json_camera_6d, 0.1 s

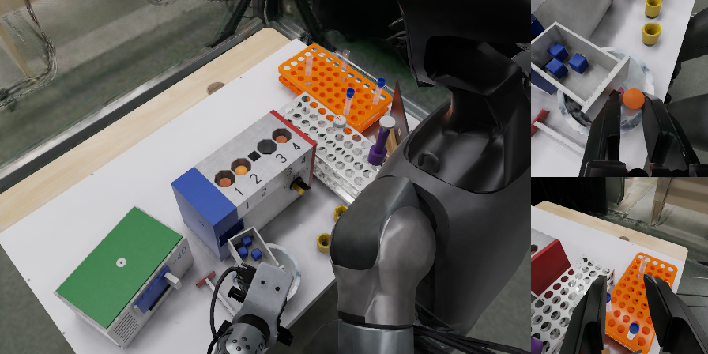R 224 -250 796, -88 -1 47, 30 -79 54, 30. L 16 175 706, 31 -29 91, 90 38 -19, 16. Camera 773, 0 -55 -84
{"right": {"position": [0.224, -0.250, 0.796], "rotation": [-0.361, -0.615, -0.701, 0.295, -0.788, 0.540], "gripper": 0.030}, "left": {"position": [0.016, 0.175, 0.706], "rotation": [0.289, -0.880, -0.377, 0.905, 0.379, -0.193], "gripper": 0.016}}

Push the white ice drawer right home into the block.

{"right": {"position": [0.223, -0.250, 0.796], "rotation": [-0.360, -0.616, -0.701, 0.295, -0.788, 0.541], "gripper": 0.030}, "left": {"position": [0.015, 0.174, 0.708], "rotation": [0.284, -0.879, -0.382, 0.908, 0.375, -0.187], "gripper": 0.000}}
